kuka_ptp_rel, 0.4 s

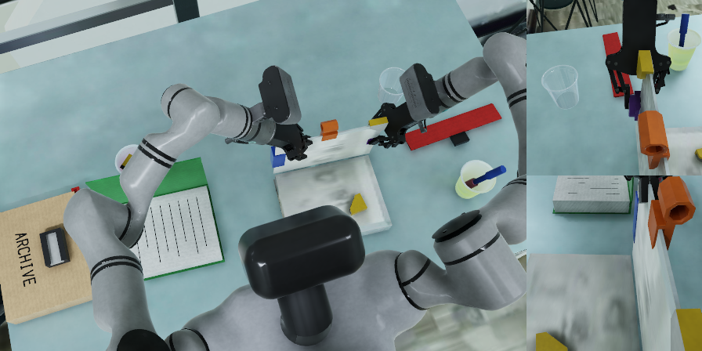R joints 21 72 -87 -65 -85 -93 89, 329 -296 130, 11 56 -82, 99 -12 6, 22. L joints -73 -108 102 69 105 78 -141, 335 -142 196, -3 -64 -77, -99 10 -5, 3. Camera -68 83 1194, 34 -12 -93, -32 -95 0

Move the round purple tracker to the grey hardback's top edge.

R: PTP_REL {A1 -0.02, A2 -0.03, A3 -0.22, A4 -0.22, A5 0.14, A6 0.18, A7 0.22}
R: GRIP(56.4)
L: PTP_REL {A1 -0.91, A2 0.17, A3 0.33, A4 -0.32, A5 0.00, A6 0.25, A7 -0.70}
L: GRIP(27.6)
